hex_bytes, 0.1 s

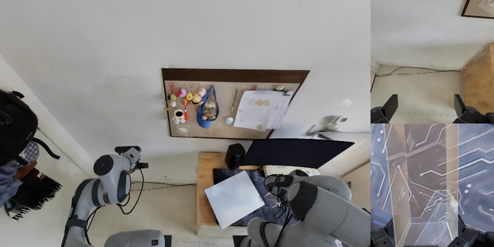R 611 1101 341, 1 100 -1, 32 -2 -95, 90. L -287 765 410, 1 88 47, 100 -2 2, 89. Camera 1153, -1 71 70, 100 2 0

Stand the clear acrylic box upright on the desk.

800800800800800800000800800800800800800015
